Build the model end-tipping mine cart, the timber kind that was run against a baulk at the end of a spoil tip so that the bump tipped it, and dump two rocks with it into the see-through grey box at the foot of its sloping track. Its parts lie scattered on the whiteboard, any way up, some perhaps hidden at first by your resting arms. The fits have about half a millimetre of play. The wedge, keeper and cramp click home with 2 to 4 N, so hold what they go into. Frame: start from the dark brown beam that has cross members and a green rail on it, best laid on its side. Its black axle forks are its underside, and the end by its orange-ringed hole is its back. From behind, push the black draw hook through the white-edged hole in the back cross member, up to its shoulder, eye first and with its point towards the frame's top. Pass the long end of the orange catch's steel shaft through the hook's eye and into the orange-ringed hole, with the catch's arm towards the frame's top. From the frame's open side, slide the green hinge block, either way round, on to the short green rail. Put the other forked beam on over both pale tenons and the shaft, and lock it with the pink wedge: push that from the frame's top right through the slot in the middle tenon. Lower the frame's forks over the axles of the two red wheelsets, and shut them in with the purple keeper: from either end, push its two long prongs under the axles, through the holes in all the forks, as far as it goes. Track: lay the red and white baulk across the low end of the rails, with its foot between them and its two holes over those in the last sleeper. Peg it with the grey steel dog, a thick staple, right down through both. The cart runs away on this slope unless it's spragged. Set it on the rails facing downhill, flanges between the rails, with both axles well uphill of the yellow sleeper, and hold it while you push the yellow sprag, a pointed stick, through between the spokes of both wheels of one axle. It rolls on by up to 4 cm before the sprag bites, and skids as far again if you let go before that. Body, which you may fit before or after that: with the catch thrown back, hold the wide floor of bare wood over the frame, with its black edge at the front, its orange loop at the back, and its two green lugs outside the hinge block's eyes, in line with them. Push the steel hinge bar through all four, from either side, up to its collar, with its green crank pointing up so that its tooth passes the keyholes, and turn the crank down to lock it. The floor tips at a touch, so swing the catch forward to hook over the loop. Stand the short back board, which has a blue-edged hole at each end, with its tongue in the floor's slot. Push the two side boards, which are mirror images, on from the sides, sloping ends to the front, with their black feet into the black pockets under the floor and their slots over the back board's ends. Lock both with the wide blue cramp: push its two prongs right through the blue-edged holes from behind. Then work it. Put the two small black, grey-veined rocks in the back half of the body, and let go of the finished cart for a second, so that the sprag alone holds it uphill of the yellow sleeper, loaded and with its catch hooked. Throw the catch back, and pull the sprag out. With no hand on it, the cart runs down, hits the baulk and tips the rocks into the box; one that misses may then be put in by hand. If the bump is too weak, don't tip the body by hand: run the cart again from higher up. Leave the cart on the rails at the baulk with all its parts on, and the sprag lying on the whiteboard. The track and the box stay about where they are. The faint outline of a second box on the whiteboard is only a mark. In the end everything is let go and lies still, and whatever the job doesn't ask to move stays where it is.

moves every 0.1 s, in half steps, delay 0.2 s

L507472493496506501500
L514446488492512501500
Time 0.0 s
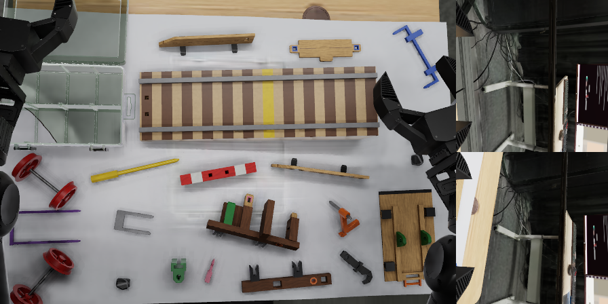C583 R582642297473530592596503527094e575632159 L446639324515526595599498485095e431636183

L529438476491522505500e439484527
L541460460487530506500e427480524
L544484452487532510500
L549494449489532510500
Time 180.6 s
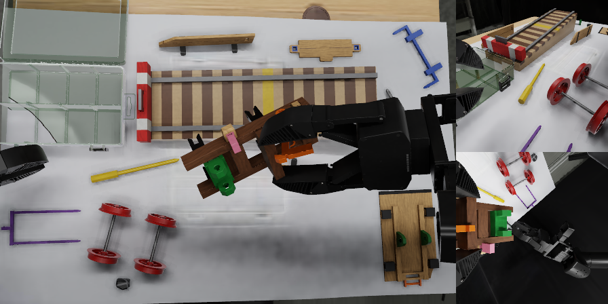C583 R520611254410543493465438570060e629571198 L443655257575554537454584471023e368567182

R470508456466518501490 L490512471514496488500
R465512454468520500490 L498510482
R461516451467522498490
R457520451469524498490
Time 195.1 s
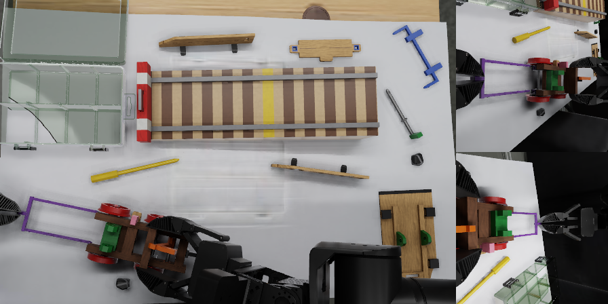C583 R482657225417551521525501597060e615602202 L432666237582553480476501403004e371581191

L510510497497502494496
L506508497
L500506498
hold
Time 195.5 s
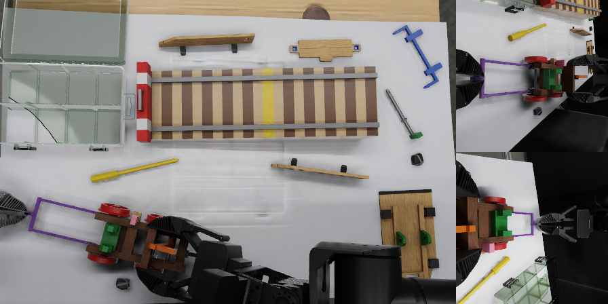C583 R482657225417551521525501597060e615602202 L434667237584550478474500403004e373584193

hold
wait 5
L502498500499500504496
L504498497
L506494501
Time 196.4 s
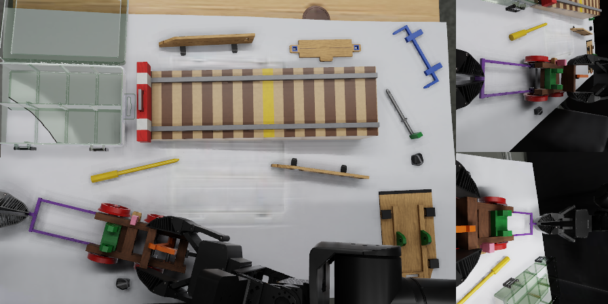C583 R482657225417551521525501597060e615602202 L434668236583551477474499403004e373584193

L506498501
L504498501
hold
hold
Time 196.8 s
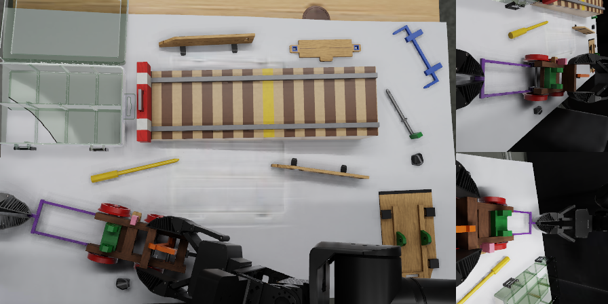C583 R482657225417551521525501597060e615602202 L435668236583551477474499403004e372583192

hold
L501500504
L503500506
L503500506
L503500504
hold
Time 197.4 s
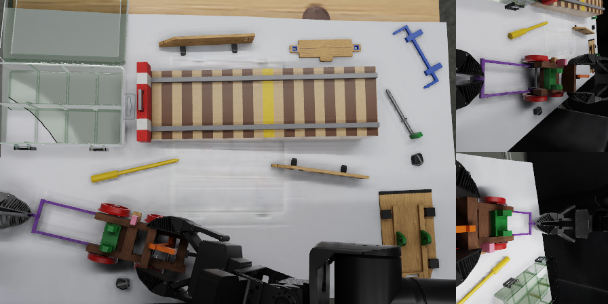C583 R482657225417551521525501597060e615602202 L435668236583551477474499403004e372583193

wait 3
L502500500
hold
L506500499
L508500497
L510498497
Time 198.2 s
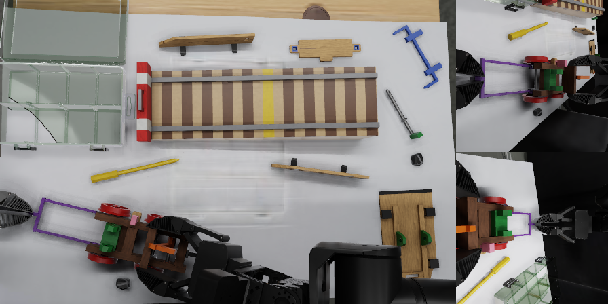C583 R482657225417551521525501597060e615602202 L436668237583552478475499403005e372583193

L512498496
L512498496
L512496496
L512496496
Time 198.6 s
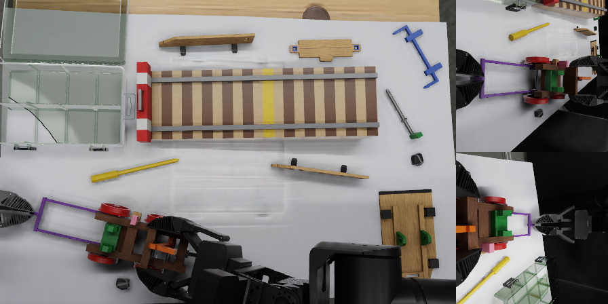C583 R482657225417551521525501597060e615602202 L436668237582552478475499403004e372583193

L511496494
L511496494
L512496496
L512496496
L511496494
L511496494
L512496496
L512496496
L511496494
L511496494
L506496497
L500496498
L496496501
L490498499
L494500499
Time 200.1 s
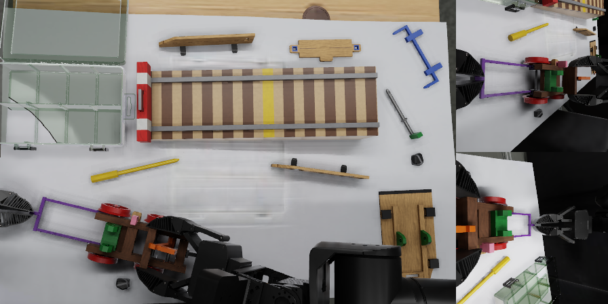C583 R482657225417551521525501597060e615602202 L436668237583551478475499403004e372583193

L500502498
L503500495
L501500496
hold
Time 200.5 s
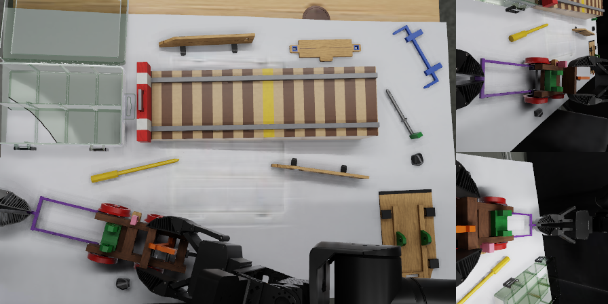C583 R482657225417551521525501597060e615602202 L435668237583551478475499403004e372583193

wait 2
L499500496501498504496
L499500494503498506496
L501496496
L504496497
